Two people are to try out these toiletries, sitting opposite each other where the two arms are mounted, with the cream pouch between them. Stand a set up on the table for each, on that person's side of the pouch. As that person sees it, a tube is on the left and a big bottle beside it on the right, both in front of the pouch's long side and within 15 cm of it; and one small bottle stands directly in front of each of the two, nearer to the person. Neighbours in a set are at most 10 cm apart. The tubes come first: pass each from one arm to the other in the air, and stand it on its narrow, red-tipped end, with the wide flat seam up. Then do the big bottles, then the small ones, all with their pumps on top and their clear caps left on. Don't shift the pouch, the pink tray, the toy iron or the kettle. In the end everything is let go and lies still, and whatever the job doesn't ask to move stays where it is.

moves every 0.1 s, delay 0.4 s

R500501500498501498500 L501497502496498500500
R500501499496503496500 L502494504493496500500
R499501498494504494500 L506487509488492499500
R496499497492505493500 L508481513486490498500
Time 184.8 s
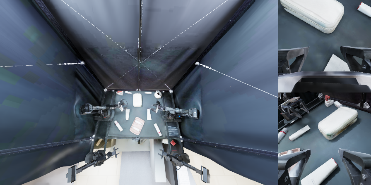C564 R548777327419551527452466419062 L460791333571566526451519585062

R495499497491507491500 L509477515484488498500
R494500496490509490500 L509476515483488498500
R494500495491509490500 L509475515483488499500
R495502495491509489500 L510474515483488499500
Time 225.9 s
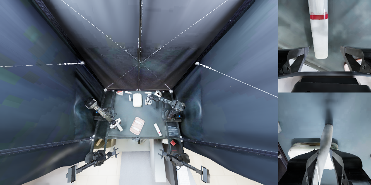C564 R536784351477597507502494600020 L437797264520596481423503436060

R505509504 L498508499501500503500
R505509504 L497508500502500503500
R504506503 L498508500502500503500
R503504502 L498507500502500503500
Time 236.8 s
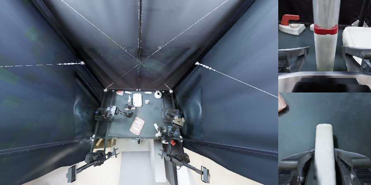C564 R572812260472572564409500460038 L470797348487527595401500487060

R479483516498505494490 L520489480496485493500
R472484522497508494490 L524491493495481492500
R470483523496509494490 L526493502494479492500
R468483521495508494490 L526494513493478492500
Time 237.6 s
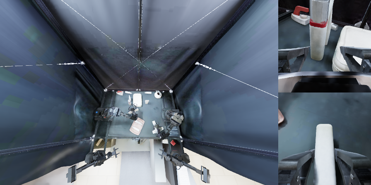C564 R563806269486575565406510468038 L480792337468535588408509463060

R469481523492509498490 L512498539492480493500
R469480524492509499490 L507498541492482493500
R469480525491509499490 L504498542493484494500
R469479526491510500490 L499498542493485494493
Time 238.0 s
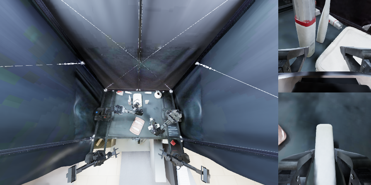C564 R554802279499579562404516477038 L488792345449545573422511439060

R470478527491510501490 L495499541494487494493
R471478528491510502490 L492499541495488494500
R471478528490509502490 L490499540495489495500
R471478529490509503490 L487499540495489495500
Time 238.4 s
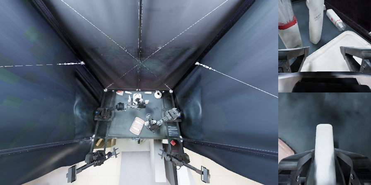C564 R545797288510584554403520487038 L490793359438555556438509422059

R472478530490509503490 L484499539496490495500
R473478531491509504490 L481500538497491495500
R474479532491509504490 L480500537497491495500
R475480533490509505490 L479501536497492495500
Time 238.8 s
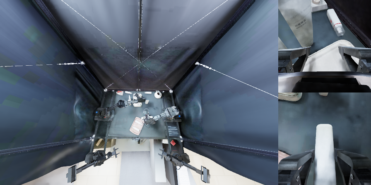C564 R538793297517588545402521495038 L487795371434561544449507414054

R476480534490508505490 L477501535497493495500
R477480535489508506490 L474502533498493496500
R478480535489508506490 L471502530498493497500
R479479536489508507490 L471500525498494497500
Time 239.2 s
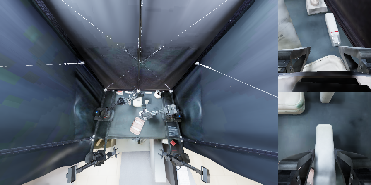C564 R530787309520593531402520505038 L479797385432567531461504408054

R480479537489508507490 L472498521499495497500
R481479538489508508490 L476494515500496496500
R483480539489508509490 L479492512500497496500
R485481540488507510490 L484491508501498496500
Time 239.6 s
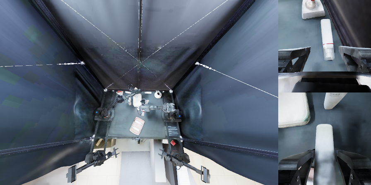C564 R524782321520597516402518513038 L470801396431569522470501405054

R486481541487507511490 L487491506501498497500
R489482541487507511490 L493489504502498497500
R491483542486507512490 L498487503503499497500
R495486542485507513490 L500486503503500497500
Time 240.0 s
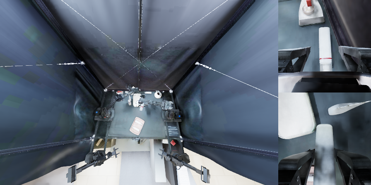C564 R519778333515599500403515520038 L461805400431570517474497404054

R499488542484507514490 L501485503503500497500
R504492541484507514490 L501485503502499498500
R508496539483507514490 L501485503502499498500
R512501534483508514490 L501488503502500498500
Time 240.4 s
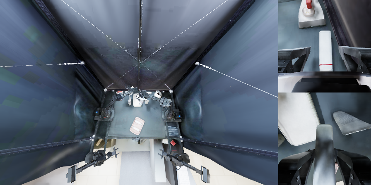C564 R517776347506598481404510527038 L458806400431571515475497403054

R515504531483508514490 L501492503
R518510525484508513490 L500496503
R520515519485508512490
R520519513487508511490
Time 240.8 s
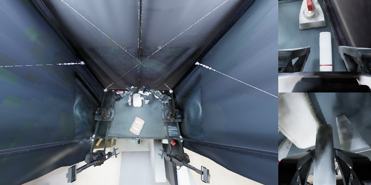C564 R521777360492591460406506534038 L458803400432571516475498403054

R519519510490508510490
R510512506494506507490
R507511505496505506490
R505510503497504505490
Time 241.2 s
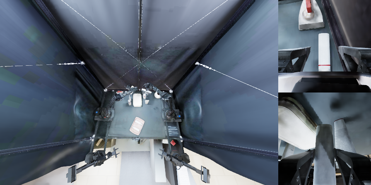C564 R529784368477580444409503542038 L459802401433572517475499403054

R504510503497503505490
R503508505499503504490
R501506505500503504490
R500504504500502504490
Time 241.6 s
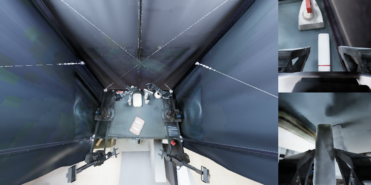C564 R534791369470573439412503547038 L459802401433572517475499403054

R499503504500501504490
R498500504501501504490
R498500504501501503490
R497500504501502503490
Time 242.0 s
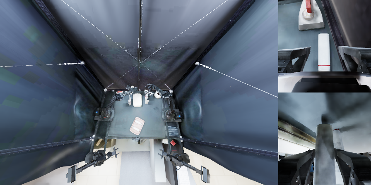C564 R536797369467570437413504549038 L459802401433572517475499403054

R498502504501501503490
R497499505502501504490
R497496505501501504490
R497494506502501503490
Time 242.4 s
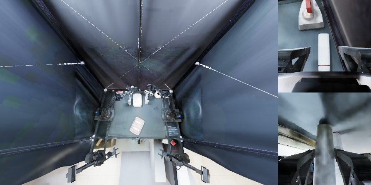C564 R537799369467570436413504550038 L459802401433572517475499403054

R497494505502501503490
R497494505502501503490
R497493505501501503490
R497493504
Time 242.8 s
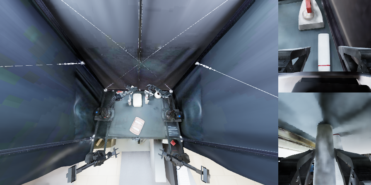C564 R537801369466570436413504550038 L459802401433572517475499403054

R498494504
R498495502
R498496503
R499496501
R499497501
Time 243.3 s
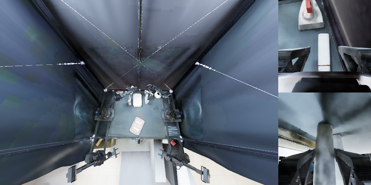C564 R537801369465569437414503551038 L459802401433572517475499403054

R500498501
R500498501
R500498500
hold
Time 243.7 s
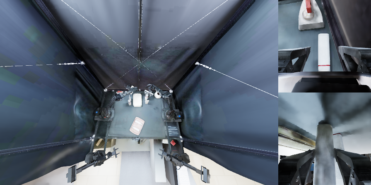C564 R536800370464569437414502551038 L459802401433572517475499403054

hold
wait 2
R499504499501500500490
R499506499502500500490
R499508498
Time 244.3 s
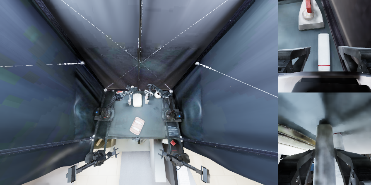C564 R536799370464569437414501551038 L459802401433572517475499403054

R500508496
R500507496
R501506496
R501505495 L500508500
R501505495 L501516499
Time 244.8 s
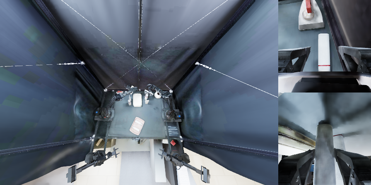C564 R536800371463570439414499551038 L459802401433572517475499403054

R501505495499499498524 L500524499
R501504497499500499524 L499531497
R500503497499500499520 L498530497
R500503498 L497527496
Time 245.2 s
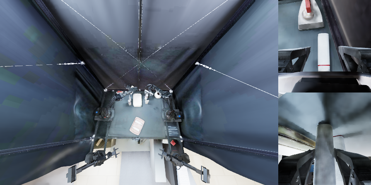C564 R536801371463571440414499551038 L459802402433572517475500403054

R502496503 L497519496
R505491508 L496514496
R509483516 L497512496498499502484
R512477523 L496512495498499502484
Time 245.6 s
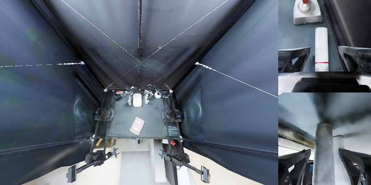C564 R536801371463570439414500551060 L460807402434573518475501403054

R520477523505496502500 L497510496499499502460
R525479521510492504500 L497509497499500502460
R526482515514487506500 L498508497498500501474
R525484511516485506500 L498508497498500501474
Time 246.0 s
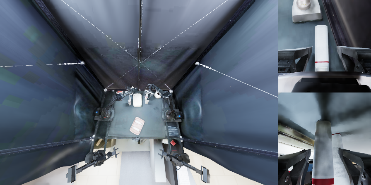C564 R537798372465570438413500549060 L460810402434573518475501403044

R524489507515484505500 L498501497498500501474
R523493506514484504500 L498494497
R521495506513483503500 L497486497495500495490
R520496506512483502500 L496478499492500490490
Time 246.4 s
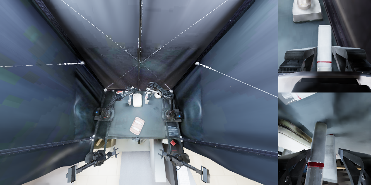C564 R545792377468575442408491538060 L459810402433572518475501403027

R518497506512482501500 L495473501492499484490
R517497506511482501500 L496469503493499480490
R514498507511481501500 L497470501494500478490
R511499507510480501500 L498471499494501478490
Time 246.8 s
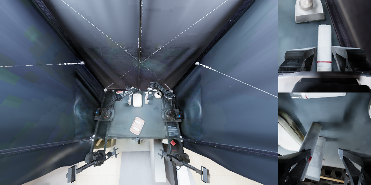C564 R552789378476582448403481514060 L458810401435574514475497403027

R508500508510479500500 L498473495495501478490
R506499509510479500500 L498475493495500477490
R504498512510479500490 L499476490496500477490
R502497513510479500490 L499479488496500478490
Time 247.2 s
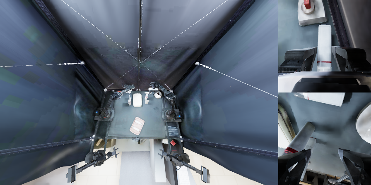C564 R557788380486588455403478489060 L456803401452588505476492403027

R501498514509479500494 L499480485496499478490
R499500515509479499500 L499482482496499477490
R497501516508479499500 L499485480497499477490
R496504516507478499500 L499486479497498477490
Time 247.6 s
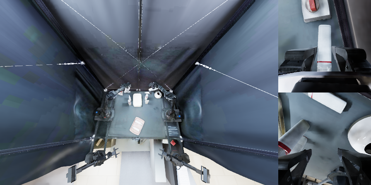C564 R560789382497592461410481461054 L455797398476597498474491404027

R494506516506478498500 L500489477497498478490
R493507517506478498500 L500491476497497478490
R491508517506478498500 L500495474497497478490
R490509518506479498500 L501496474497496478490
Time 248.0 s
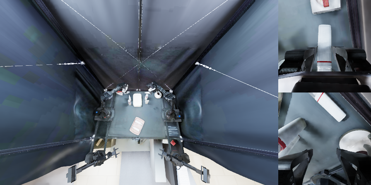C564 R560788386506595471424486437051 L453793391502600491473492404027

R489510518505479498500 L501499473496495478490
R487510518505478498500 L501501473496494478490
R487512518504478498500 L501504475497493478490
R486513517504478498500 L501506477497492479490
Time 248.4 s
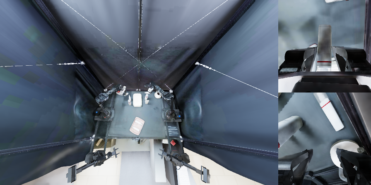C564 R558790390515597480444491418051 L452792382527595487473494404027

R490509513503486498500 L502504486498494486490
R490511512503488498500 L502505490499494489490
R490512513502487499500 L503506490499495488490
R492510510502489499500 L502506492499495491490
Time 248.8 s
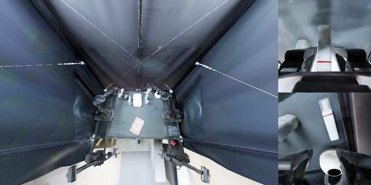C564 R554793395521597489468496405051 L452793372551585485476496403027

R493509509502492500500 L501505496499496493490
R494509508502493500500 L502505498500497494490
R494510507501494500500 L501506498500497495490
R494509507501495499500 L501506498499497496490
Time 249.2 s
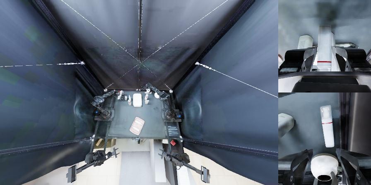C564 R551797398525597494484498401051 L452796368563576486481498402027

R495509506501496499500 L501508498498497497490
R496509506501497500500 L501510499498498498490
R496509505501497500500 L501511499
R497506504 L501508500
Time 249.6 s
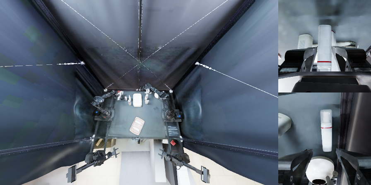C564 R550800399526597497492499400051 L452797367569572489483501401027

R498504503 L501506500
R499502503 L500505500
R499502503 L500504500
R499502503 L500504500
